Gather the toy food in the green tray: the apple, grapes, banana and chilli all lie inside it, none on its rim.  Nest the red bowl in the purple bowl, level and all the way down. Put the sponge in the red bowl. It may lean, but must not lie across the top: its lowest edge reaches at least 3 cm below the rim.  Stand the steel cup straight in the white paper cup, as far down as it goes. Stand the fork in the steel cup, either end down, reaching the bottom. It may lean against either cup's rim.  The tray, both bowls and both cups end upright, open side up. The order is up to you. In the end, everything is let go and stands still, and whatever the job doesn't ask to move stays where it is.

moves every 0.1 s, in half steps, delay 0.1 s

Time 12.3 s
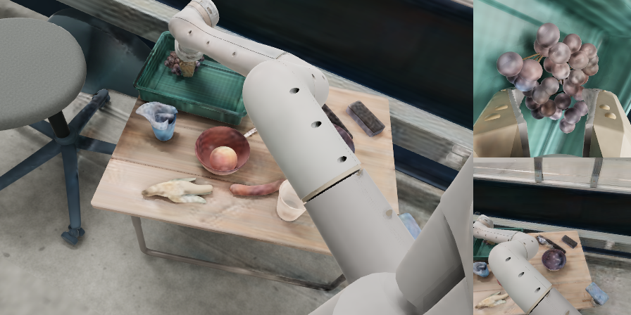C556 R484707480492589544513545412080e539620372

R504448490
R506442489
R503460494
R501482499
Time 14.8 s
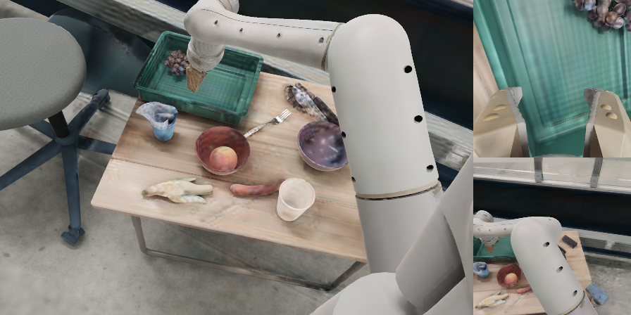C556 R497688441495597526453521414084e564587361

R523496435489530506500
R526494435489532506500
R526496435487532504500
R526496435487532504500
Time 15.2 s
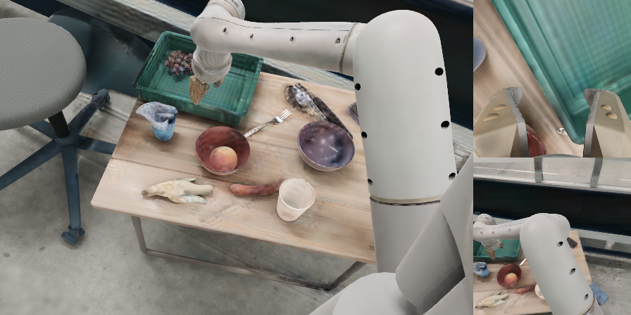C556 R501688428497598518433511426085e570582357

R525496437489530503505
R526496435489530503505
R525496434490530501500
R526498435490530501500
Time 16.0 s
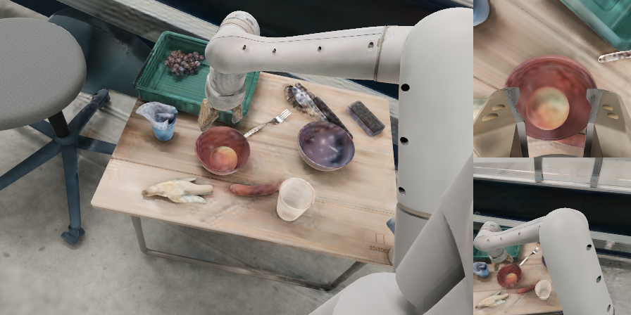C556 R510687402499600504408501460089e580574348

R512504463494514500500
R515504461494514500500
R509502477497508500500
R506506483500504500500
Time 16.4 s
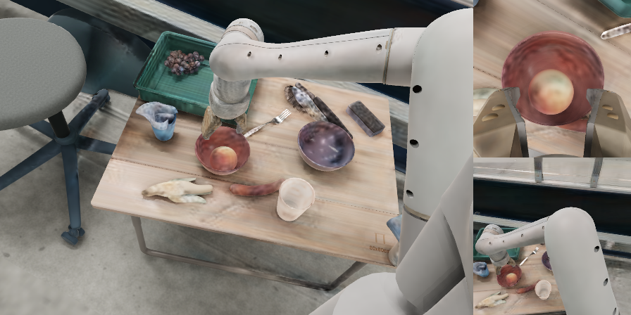C556 R513688395500600501405500468089e583573346

R504510482499506501500
R506510483
R504508487499504499500
R503506489
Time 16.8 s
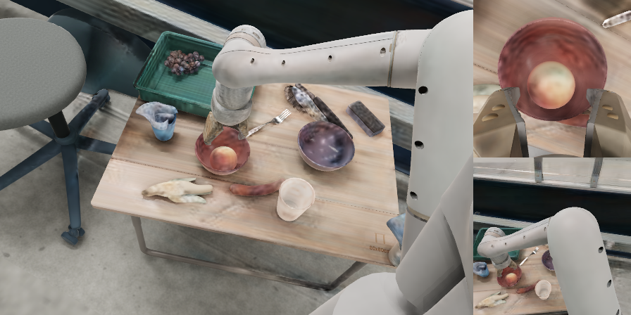C556 R514690392500600500404500472089e584572345

R502506490
R502506490499502501500
R502506490
R503506492
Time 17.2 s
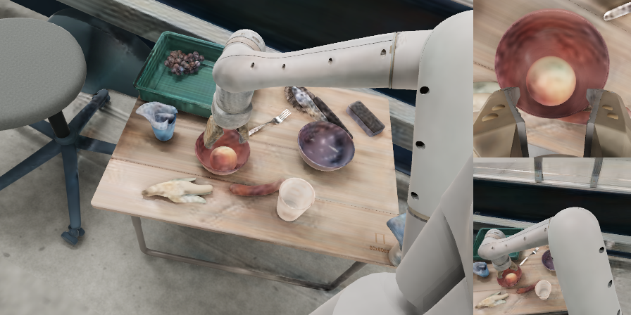C556 R515691390500600500404500473089e584572345

R500504494
hold
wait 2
R497522500500502500500
R497546500
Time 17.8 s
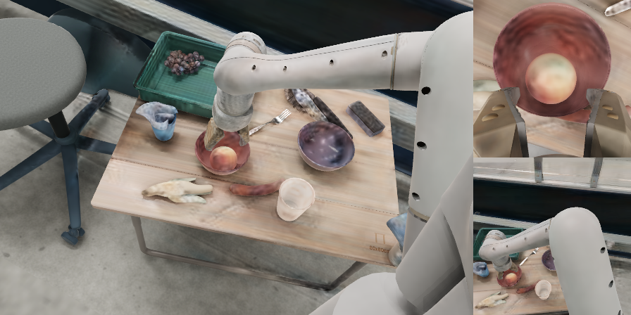C556 R515692389500600500403500474089e584572345

R497560497
R499558496
R500540497
R500526497
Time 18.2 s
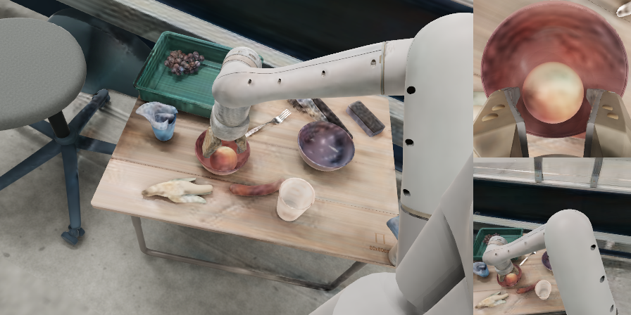C556 R514701389500600500403500474089e583576349

R500512500499500499460
R501506499499500499460
R500502500499500499460
R500502500500500500460
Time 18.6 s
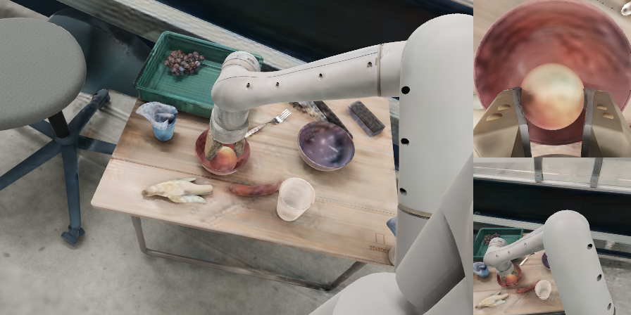C556 R514703389500600499403500474070e582578350

R500502500500500500460
R500502500500500500460
R500480500
R501460499
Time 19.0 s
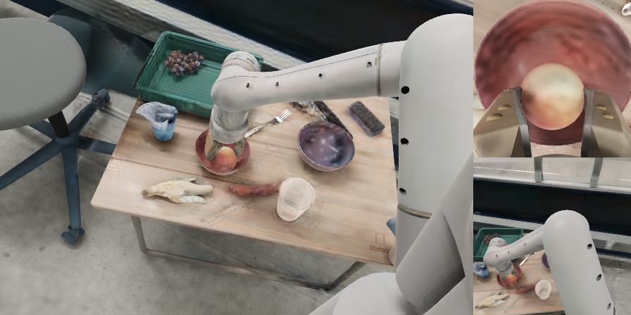C556 R514703388500600499403500474070e582577349

R500442503
R499436504
R499458504
R497482503
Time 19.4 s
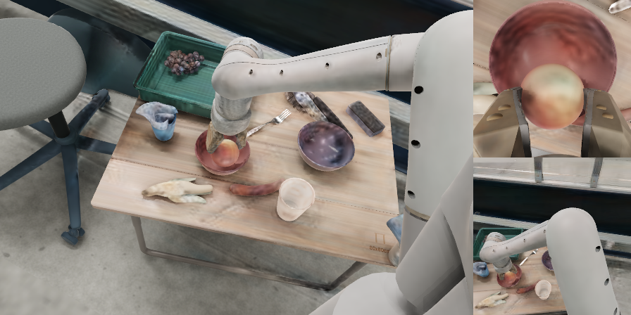C556 R515694388500600499403500474069e584573346

hold
hold
R497470503
R496444504
R486438525
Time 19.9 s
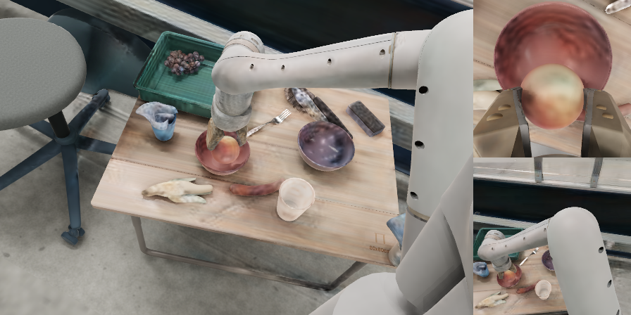C556 R514690388501600499403500474069e584572345

R478448541
R467464552503502503490
R463474556
R464484558
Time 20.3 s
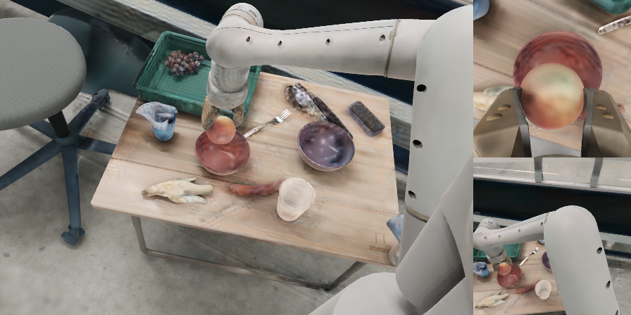C556 R510680397499600500403499475069e581570345

R463490559503500500490
R461494558
R460496559503500500490
R461500560504502501490
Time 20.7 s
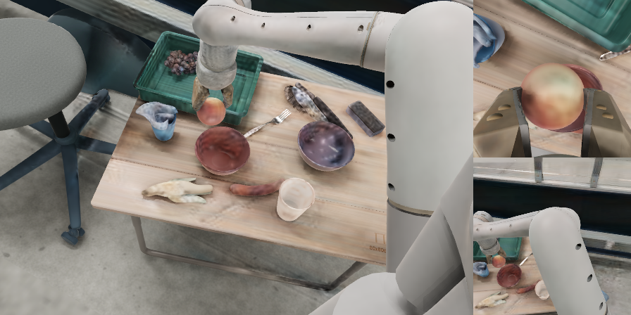C556 R503677409499600502403499476069e574574350

R461500560
R463500559
R460502559501500501490
R460502559
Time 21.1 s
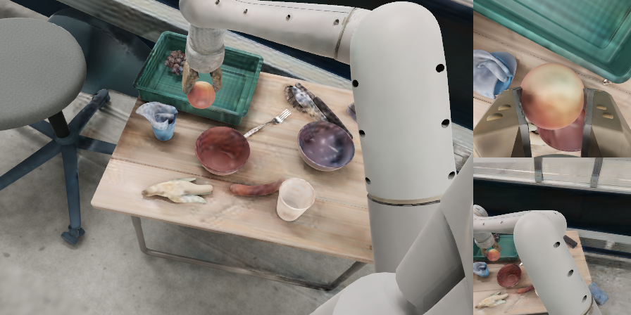C556 R496676421498600504403499477069e565579356

R463502559503500500490
R460506559504500501490
R461508558
R464516558503502500490
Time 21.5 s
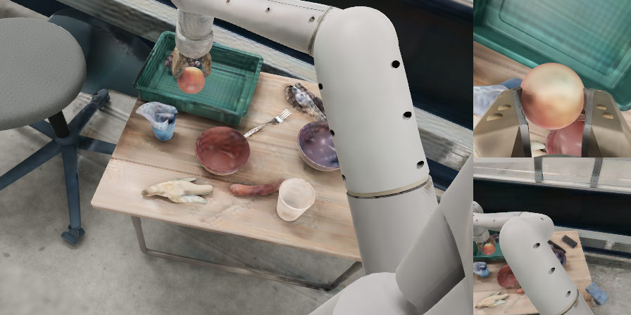C556 R489676434497600506403499477069e555585361

R461522558
R464534552
R464542549501500501490
R471556539
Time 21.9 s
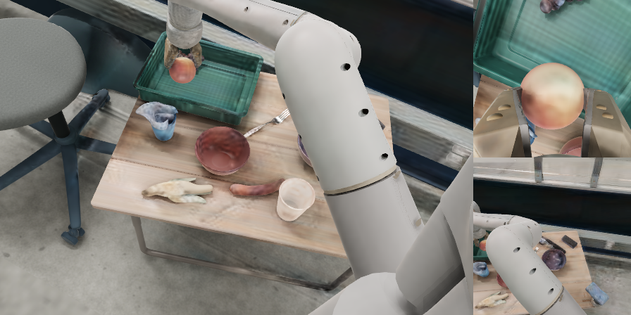C556 R482680445497600508402498478069e544595366

R478562532503500500490
R486570520e473540512
R491572511
R497570506
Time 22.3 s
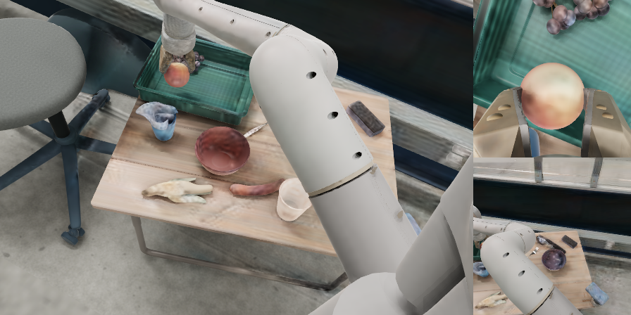C556 R478692451496600509402498478069e538604369

R499566501
R500538500
R501518499
R500512500
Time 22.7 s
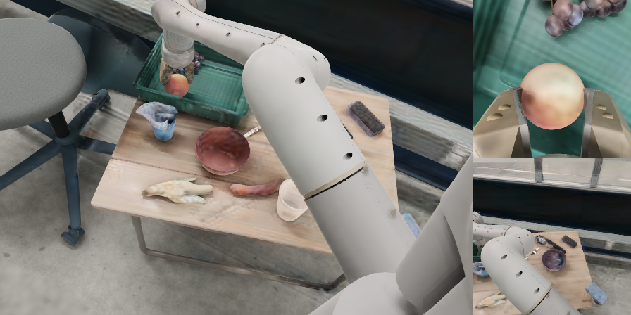C556 R478701451496600509402498478069e536610370

R500510500501502501522
R500506500500502500522
R501500501500500500518
hold
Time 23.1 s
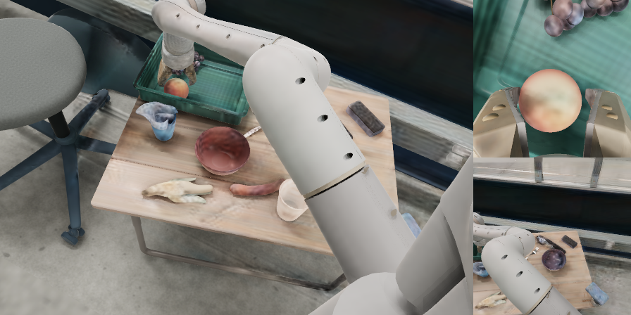C556 R478703451496600509402498479088e537610370

hold
hold
hold
R501484499
R501466499
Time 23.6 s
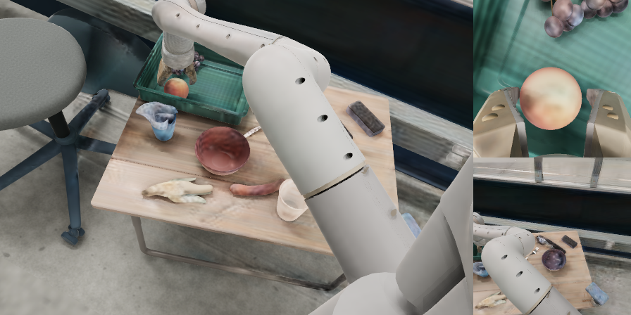C556 R478702451496599509402498478090e537609370

R501446499
R501440499
R500462500
R499484501
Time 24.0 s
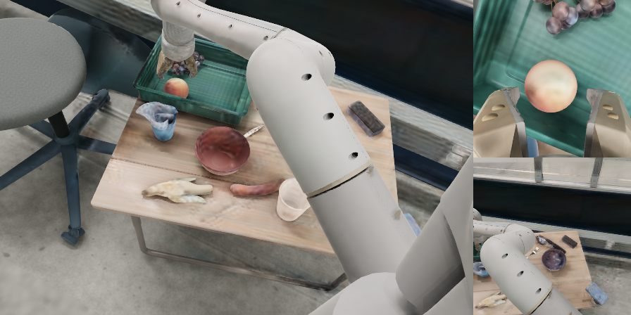C556 R478694451496599509402498478090e537605369

hold
hold
R516484485499500501500
R530470471496498504500
R547466465496500507494
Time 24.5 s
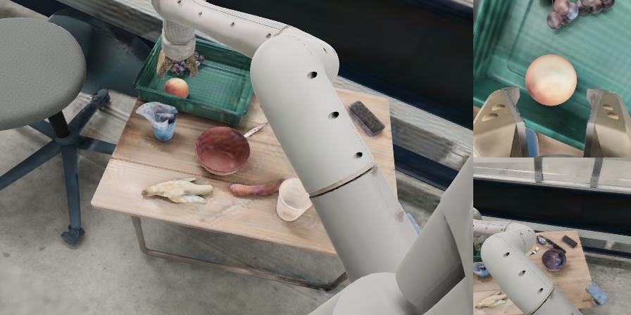C556 R479692448496600508403498477090e540602368

R556476460497500508494
R558484454496498507492
R560484455496498507495
R556488454497498508492
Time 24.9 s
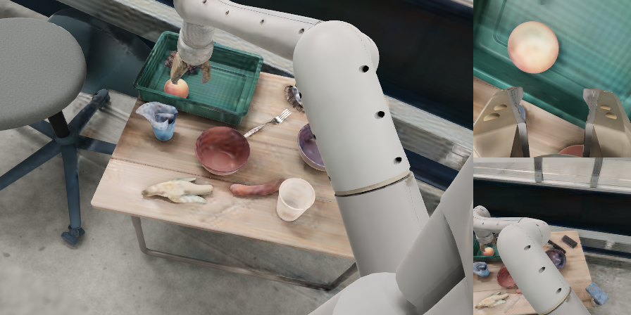C556 R489689439491599505403492476081e555593365

R557490452496500510494
R558492454494500508492
R560492455494498508495
R557494452494498508492
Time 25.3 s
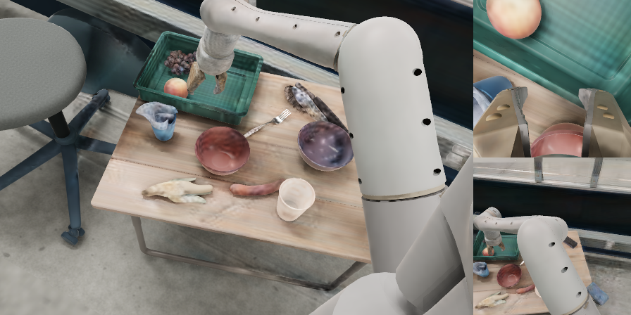C556 R500688430485599501404486475072e569588360

R558494454494498508494
R556494454494498508492
R557494455497500508494
R557494452497500508492
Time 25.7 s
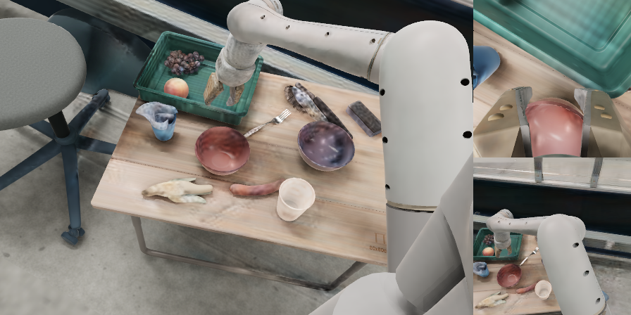C556 R510687420479598496406479474062e582584354

R558494451494498508495
R557496452494498508493
R556498454496500507495
R536496473
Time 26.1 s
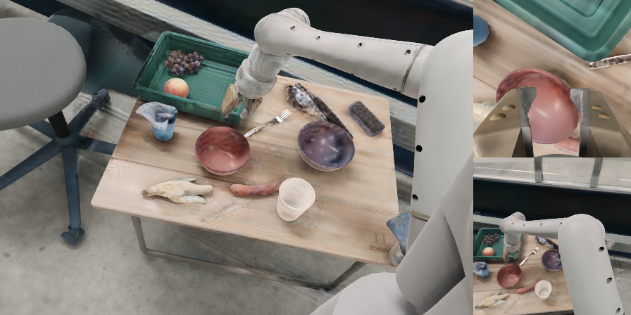C556 R521687410474596492408473473053e594582347

R530498476499500504495
R527500471
R534502472499500504500
R520498483
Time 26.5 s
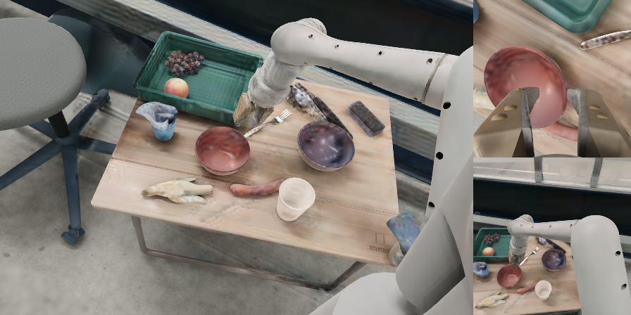C556 R527688404471595491409470473048e601581342

R514504486
R510506485
R511508486499500501500
R510506490
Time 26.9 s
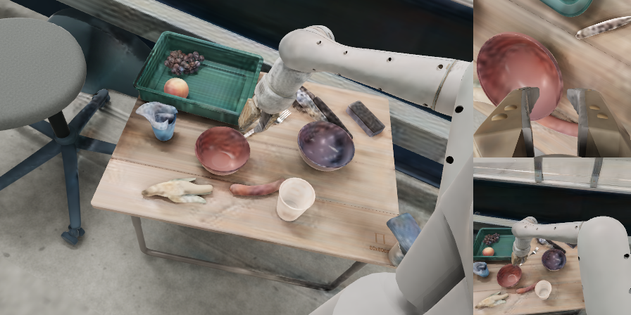C556 R530689401470595490409469473048e604581340

R507506490
R506506489
R506506492500498503500
R507504493
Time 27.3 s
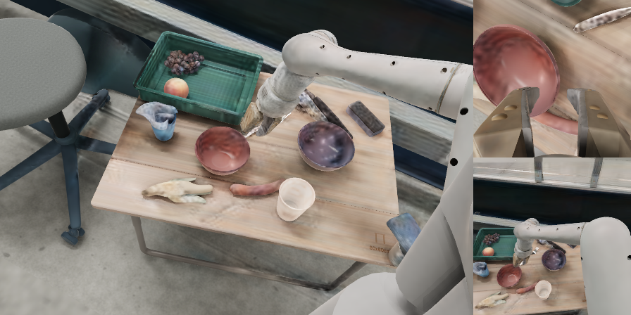C556 R531690399470595490409468473048e606581339

R506504492
R501502496
hold
hold
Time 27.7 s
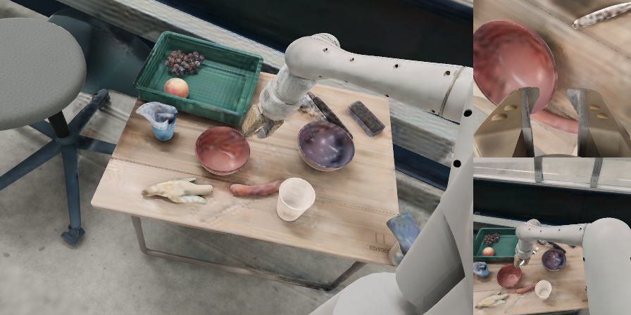C556 R532691398469595490410467472048e607581338

hold
R492520497
R486540494
R482552490
R483550491
R489536494
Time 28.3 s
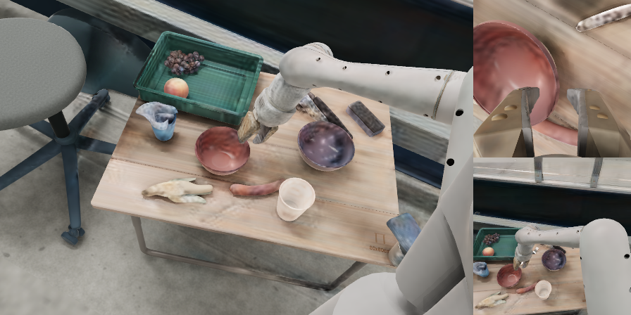C556 R530698397468594490410467472048e606584341

R494522494
R497510497499502499460
R501504499499502499460
R500502500500500500466
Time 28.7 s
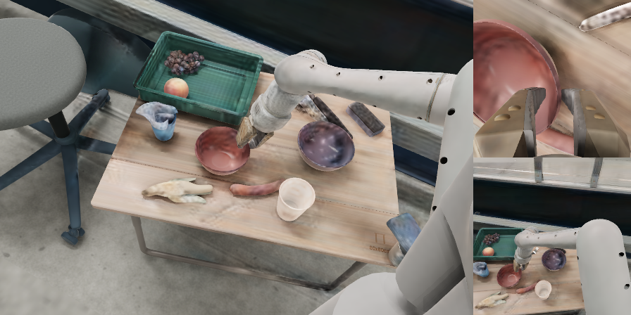C556 R528701397469594490410467473024e605586342

R500502500500500500486
hold
hold
hold
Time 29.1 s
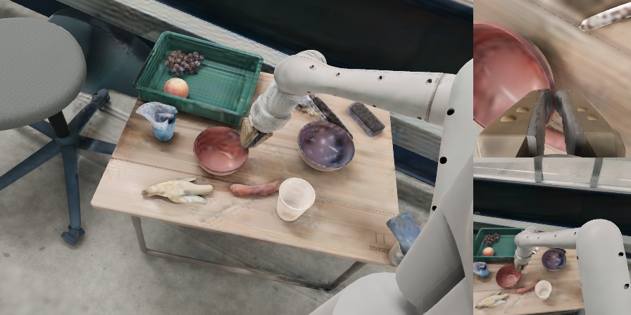C556 R528702397469594490410467473005e605586342

R500478500
R500458500
R500440503
R500436503
R500458503
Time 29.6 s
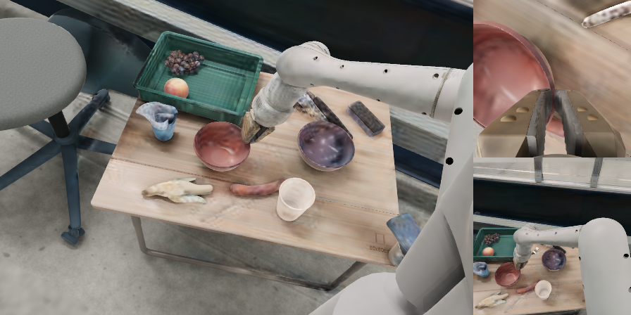C556 R529694396469594489409467473005e605583340

R500482503
R500496500
R499496501
hold
hold
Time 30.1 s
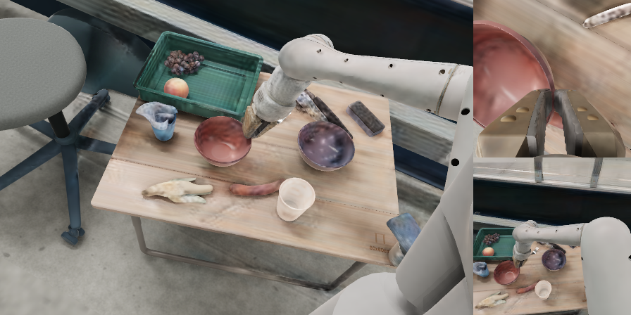C556 R529691397469594490409467473005e605580338

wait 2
R513476502
R523454503
R545452509
R559464512
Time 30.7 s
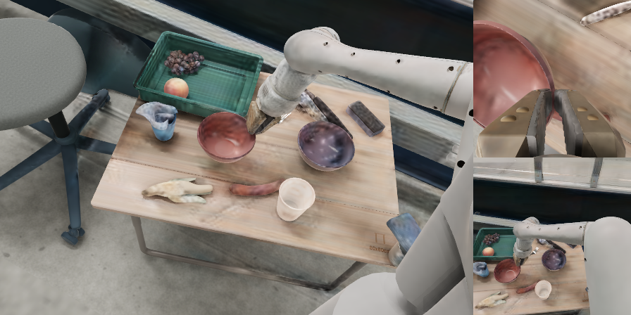C556 R532685397469594489410467472005e607578336

R571476512
R573482512
R576490512
R576492512
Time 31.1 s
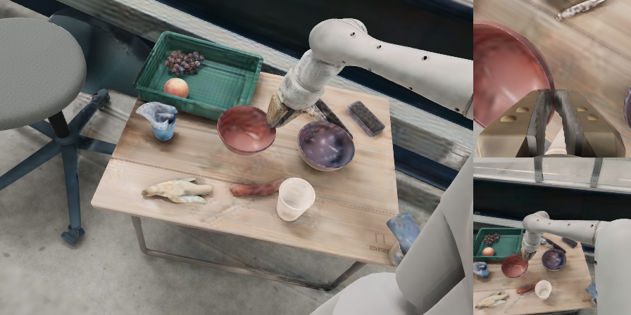C556 R544680399469594489410467472005e612577331

R576496512
R578500511
R578502511
R576502509
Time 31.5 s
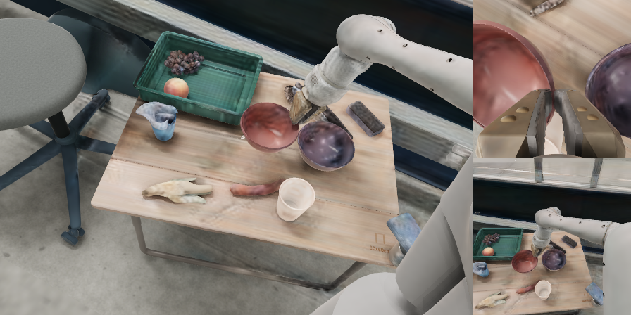C556 R559678401469594490410467472005e617577327

R575502511
R576502509
R576502509
R576502509
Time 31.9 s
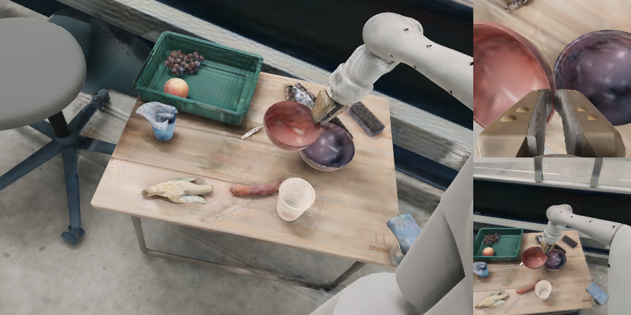C556 R573678403469594490410467472005e621579324

R575504511
R575506511
R547506505
R540508503
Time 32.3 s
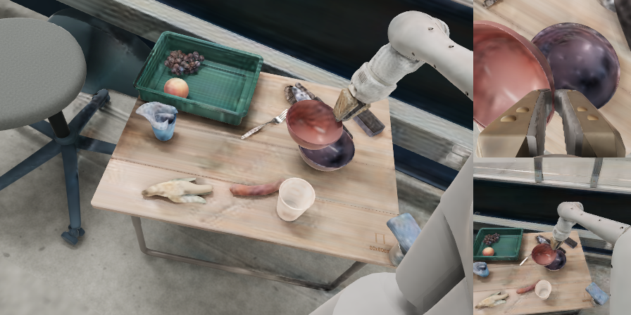C556 R586677405469594490410467472005e624581323

R542506503
R549508505
R531508503
R521512502
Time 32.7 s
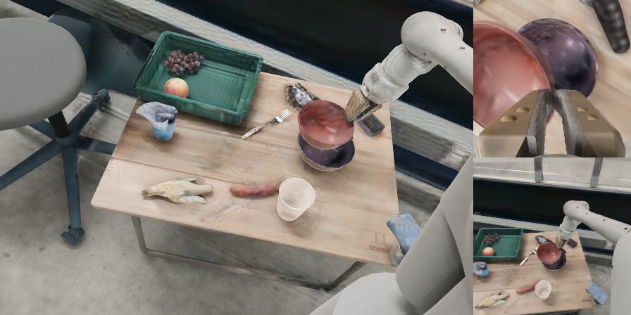C556 R594678406469594490410467472005e625583323

R521514502
R523514500
R518514499
R516512499
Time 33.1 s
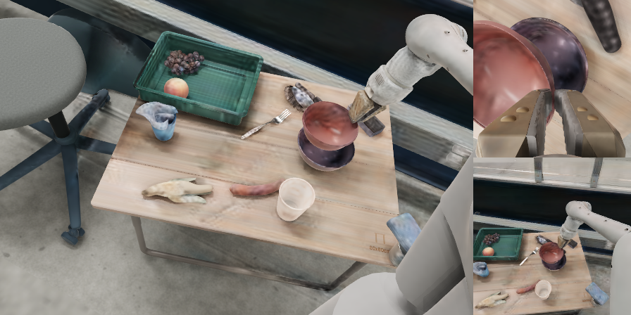C556 R597680407469594490410467472005e626585323

R514510500
R514510500
R514510500
R514510500
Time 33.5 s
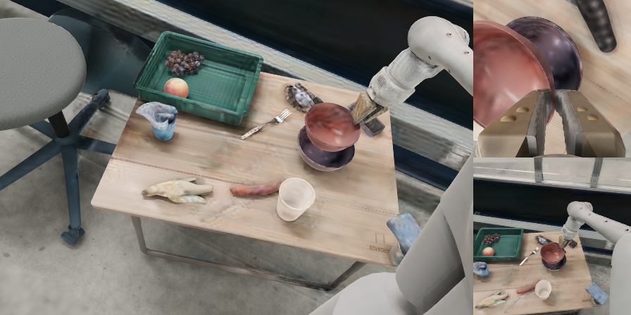C556 R599681407469594490410467472005e627586324

R510506499
R507504499e496494504
R506504497e494494503
hold
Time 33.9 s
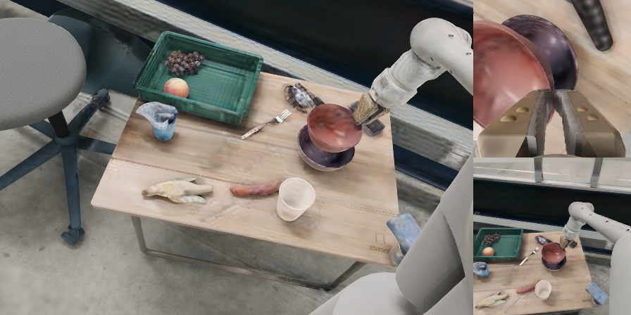C556 R601682407468594490410467473005e627586324

hold
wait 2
R500518500
R500534500
R501546499
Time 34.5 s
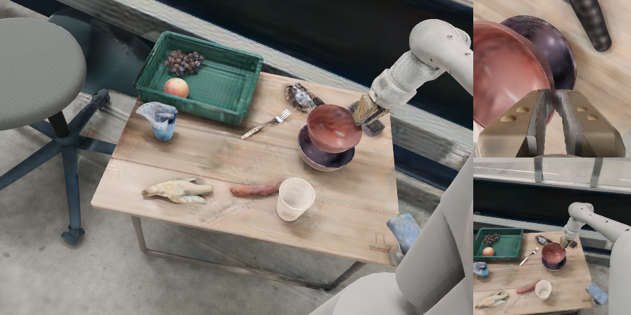C556 R601683407469594490410467473005e626586324

R501548499
R501546499
R500542497
R500530497
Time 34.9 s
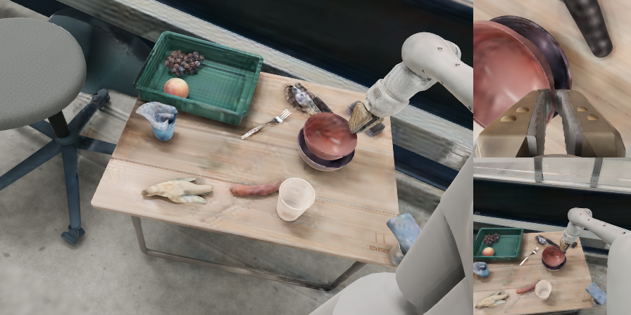C556 R601692407469594490410467473005e627590326

R500520497
R501510499500498500514
R501506499500498500513
R501504499500500500510
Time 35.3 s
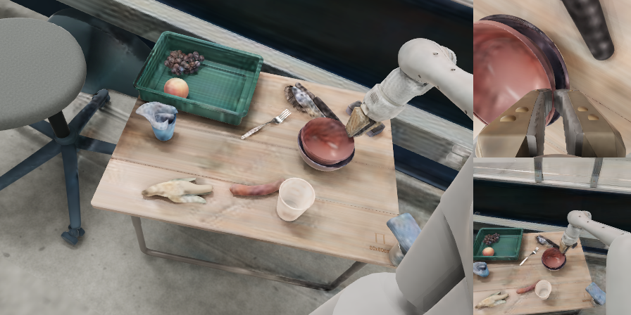C556 R601695407469594490410467472011e627592327

R501504499
R501504499
hold
hold
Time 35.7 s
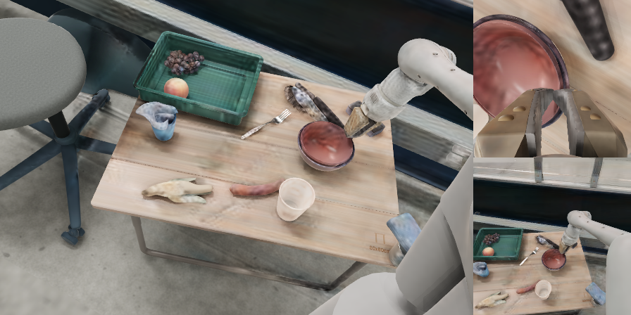C556 R601695407469594490410467472016e628592327

R507482501
R513464502
R517450506
R518446507
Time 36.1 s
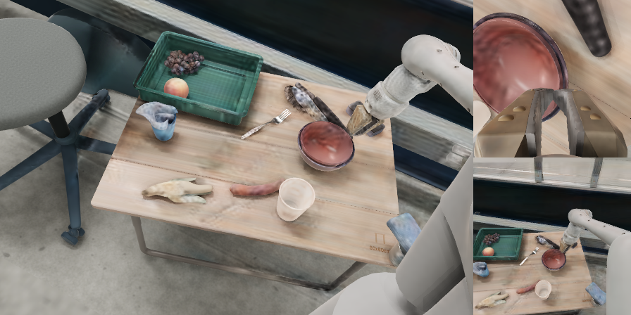C556 R602691407469594489410467472016e627591326

R511466506
R504486504
hold
hold
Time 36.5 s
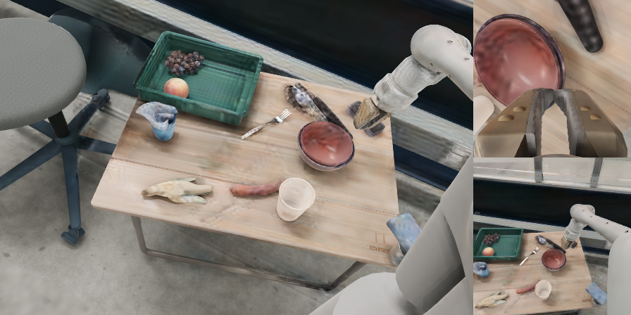C556 R604686408469594490410467472016e627588325

R507484482500498497505
R516470462500498494505
R523470444504500493510
R523478435504500493507
R525484431503498492512
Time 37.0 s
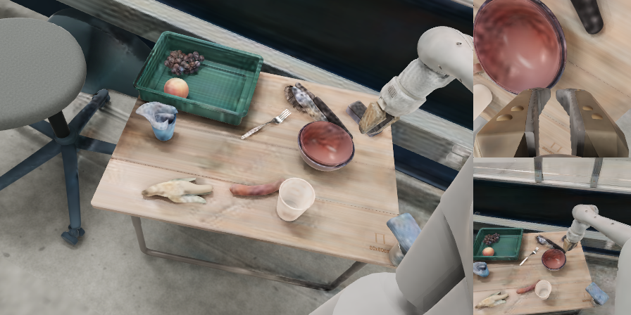C556 R607683400472596490409471471026e629582318

R523486432503498492508
R522490431503500492512
R523492430504500490509
R521492429504498490513
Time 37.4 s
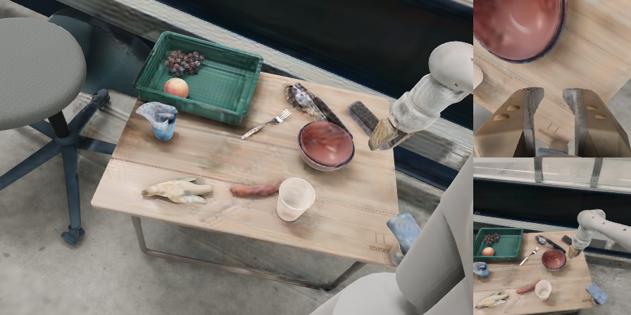C556 R611681386478597492408477469040e631574305

R521492429504498490509
R521492429504498490513
R521492429504498490509
R521494429504500490513
